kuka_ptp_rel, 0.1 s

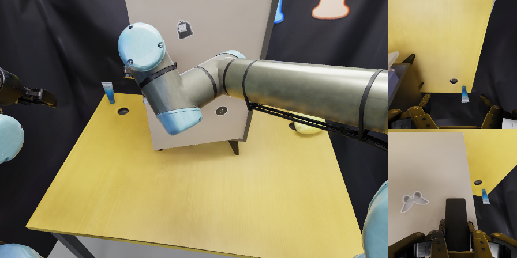R joints 133 -80 99 -153 -114 24, 484 126 499, 73 13 -67, -18 98 0, 32. L joints 76 -126 132 -131 -86 -6, 398 422 464, 57 -5 -82, 9 100 0, 70. Camera -116 -4 908, 69 1 -73, 2 -100 0

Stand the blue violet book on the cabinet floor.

R: PTP_REL {A1 -0.04, A2 0.64, A3 -1.03, A4 0.91, A5 -0.47, A6 0.54}
R: GRIP(0.5)
L: GRIP(70.4)
